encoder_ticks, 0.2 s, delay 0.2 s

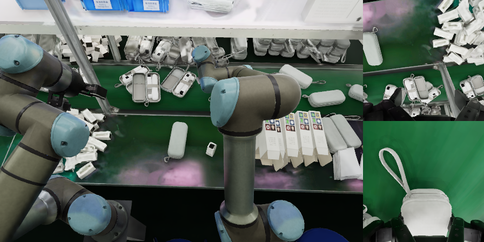R joints 100 -51 91 -137 -118 76, 680 -184 24, 18 -44 -88, 93 38 0, 62. L joints 66 -130 117 -100 -85 -13, 343 324 374, 38 -6 -92, 15 99 0, 87. Camera -92 14 964, 50 1 -86, 3 -100 0
3180,1467,3086,489,705,2915,62,2800,573,3385,905,1083,1894,87

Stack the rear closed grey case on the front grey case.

3194,1450,3059,536,702,2929,22,2800,573,3385,905,1083,1894,87
